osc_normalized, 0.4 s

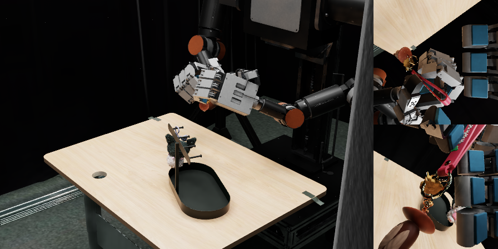R 370 -35 217, 25 85 -47, -96 28 0, 0, tips -99 -74 129, -82 -85 115, -51 -88 93, -26 -103 86. L 385 13 273, -29 -87 -40, 95 -32 -1, 30, tips -100 67 135, -96 111 133, -68 122 129, -39 133 121. Camera 1582 1262 917, -59 -69 -42, -76 65 0

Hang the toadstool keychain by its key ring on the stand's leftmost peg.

[0.000, 0.000, 0.000, 0.000, 0.000, 0.000, 1.00, 0.000, 0.000, 0.000, 0.000, 0.000, 0.000, 0.000, 0.000, 0.000, 0.000, 0.000, 0.000, -0.019, -0.085, -0.033, 0.000, 0.000, 0.000, 0.54, 0.000, 0.000, 0.000, 0.000, 0.000, 0.000, 0.000, 0.000, 0.000, 0.000, 0.000, 0.000]
